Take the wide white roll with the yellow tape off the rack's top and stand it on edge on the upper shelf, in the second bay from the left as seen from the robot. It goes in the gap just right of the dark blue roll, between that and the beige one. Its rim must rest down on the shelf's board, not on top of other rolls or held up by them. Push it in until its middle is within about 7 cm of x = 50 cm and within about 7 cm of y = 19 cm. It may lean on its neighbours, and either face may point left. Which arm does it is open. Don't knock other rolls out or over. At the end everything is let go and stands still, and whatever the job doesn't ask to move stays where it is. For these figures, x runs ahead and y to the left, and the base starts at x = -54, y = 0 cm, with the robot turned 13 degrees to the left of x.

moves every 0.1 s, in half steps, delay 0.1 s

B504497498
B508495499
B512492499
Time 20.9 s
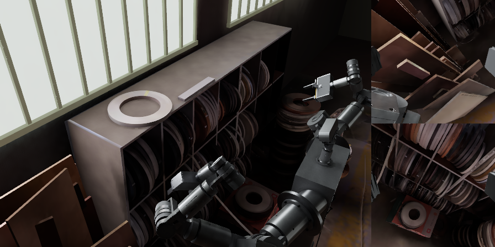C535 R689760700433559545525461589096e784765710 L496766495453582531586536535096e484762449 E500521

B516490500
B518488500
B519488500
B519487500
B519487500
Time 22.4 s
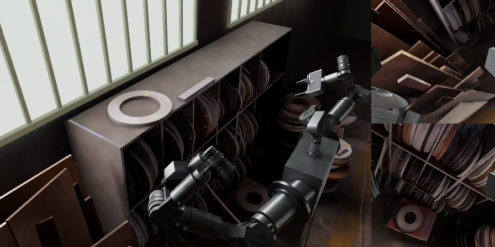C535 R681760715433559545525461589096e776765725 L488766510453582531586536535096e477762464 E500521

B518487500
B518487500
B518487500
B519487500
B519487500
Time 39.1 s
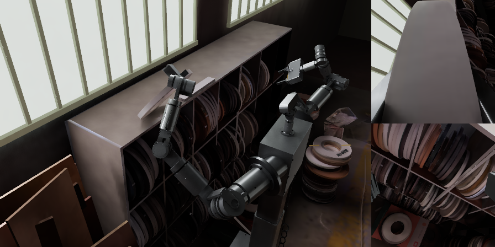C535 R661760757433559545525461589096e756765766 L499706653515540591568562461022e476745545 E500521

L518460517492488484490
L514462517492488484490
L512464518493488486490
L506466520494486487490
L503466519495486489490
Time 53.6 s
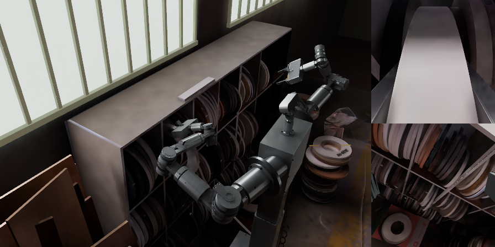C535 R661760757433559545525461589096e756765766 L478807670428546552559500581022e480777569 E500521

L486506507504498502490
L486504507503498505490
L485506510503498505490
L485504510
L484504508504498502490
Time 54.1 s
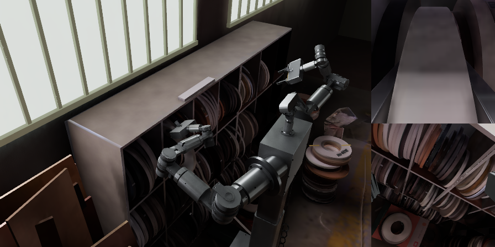C535 R661760757433559545525461589096e756765766 L474809672426542553558500581022e480779570 E500521

L484502508505500504490
L485502510503500505490
L484502508503498505490
L484500508505498504490
L485500510505500504490
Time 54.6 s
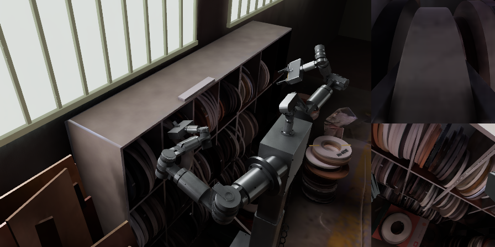C535 R661760757433559545525461589096e756765766 L471810675424538554558500581022e480781570 E500521

L483500511503500505490
L482500509503498505490
L484498508505498504490
L484498508505500504490
L484498508503500505490
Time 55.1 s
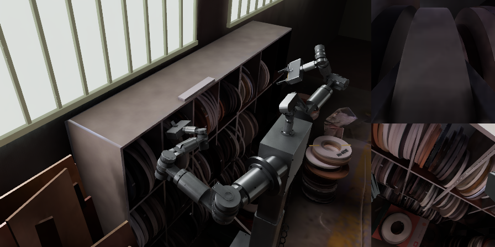C535 R661760757433559545525461589096e756765766 L467810678423533555558500581022e480783570 E500521

L484500508503498505490e499516503
L485500510e499518503
L485502510504500502490
L487502509
L491502504
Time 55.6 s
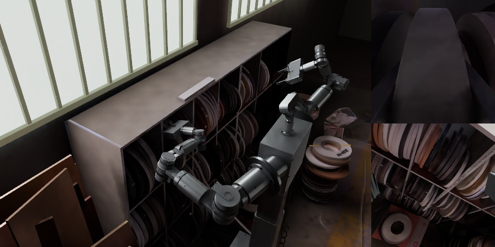C535 R661760757433559545525461589096e756765766 L463811681422529556558500581022e479786570 E500521

L494504502
L494508502
L494508502
L496512501
L496514501
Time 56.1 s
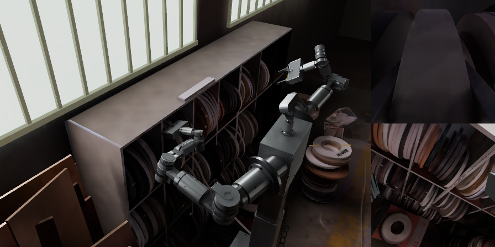C535 R661760757433559545525461589096e756765766 L461811682422528556558500581022e479787570 E500521

L500500500500500500490
L500500500
L498504501
hold
hold
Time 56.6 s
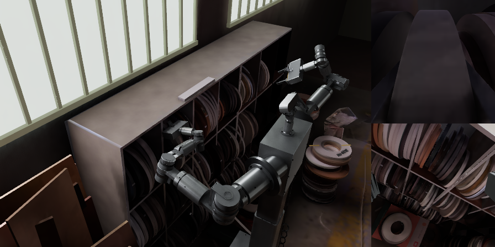C535 R661760757433559545525461589096e756765766 L461811682422527557559500581022e479787570 E500521

hold
L499504498500500500514
L499504498500500500512
L499502498500498500505
hold
hold
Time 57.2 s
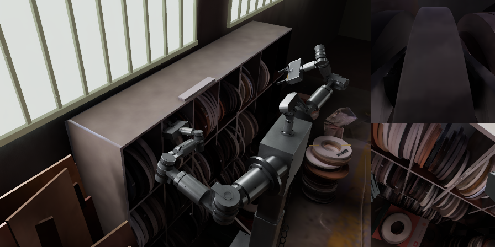C535 R661760757433559545525461589096e756765766 L461812682422527556558500581035e479787570 E500521

hold
L507494493
L516488487
L530476480
L542466473
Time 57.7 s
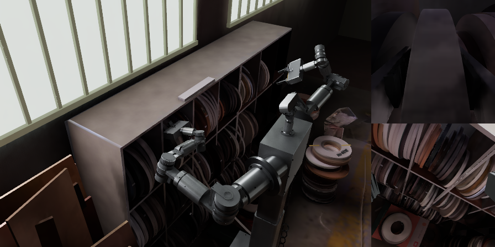C535 R661760757433559545525461589096e756765766 L464810680422527556558500581035e479786570 E500521

L554456465
L559450459
L566444454502502499528
L570442454502502499528e513482508
L564448458500500500540e516488513
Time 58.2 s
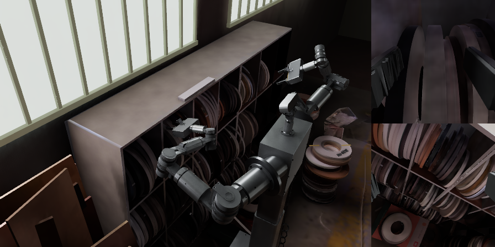C535 R661760757433559545525461589096e756765766 L479797668422527556558500581059e481779570 E500521

L557456463500500500533
L545464470500500500510
L536472479
L519484490
L504496499e499510503
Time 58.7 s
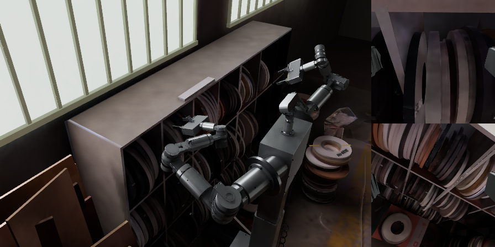C535 R661760757433559545525461589096e756765766 L492787660422527556558500581096e485775573 E500521

Le498512501
hold
hold
hold
hold
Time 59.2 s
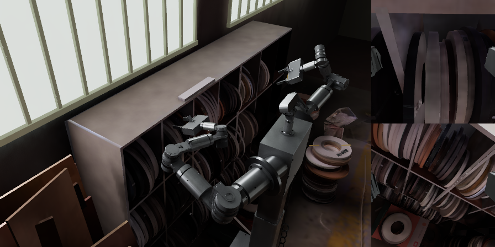C535 R661760757433559545525461589096e756765766 L492787660422527556558499581096e485776573 E500521

hold
hold
hold
hold
hold
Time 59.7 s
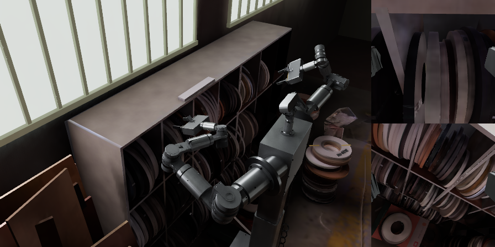C535 R661760757433559545525461589096e756765766 L492787660422527556558500581096e485776573 E500521

hold
hold
hold
hold
hold
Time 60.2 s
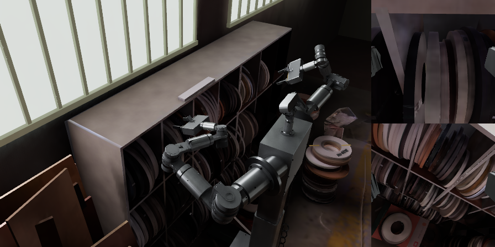C535 R661760757433559545525461589096e756765766 L492787660422527556558500581096e485776573 E500521

done
